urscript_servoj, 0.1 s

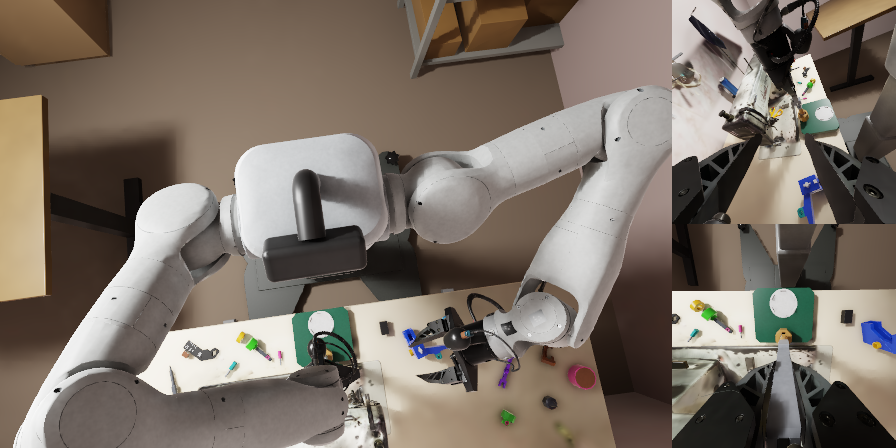R joints -139 76 133 -120 18 -9 45, 286 -35 156, 0 0 -100, 0 100 0, 16. L joints 38 18 -23 -135 -42 -9 -42, 281 154 260, 25 -75 -61, -92 1 -40, 59. Camera 113 18 1047, -16 2 -99, 14 99 0
servoj([-2.4264, 1.3349, 2.3273, -2.0954, 0.3076, -0.1604, 0.7888]) # right
rq_move(205) # right
servoj([0.6630, 0.3194, -0.4059, -2.3476, -0.7320, -0.1643, -0.7259]) # left
rq_move(71) # left

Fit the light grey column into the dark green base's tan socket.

servoj([-2.4486, 1.3459, 2.3173, -2.0907, 0.2913, -0.1463, 0.7745]) # right
rq_move(255) # right
rq_move(69) # left
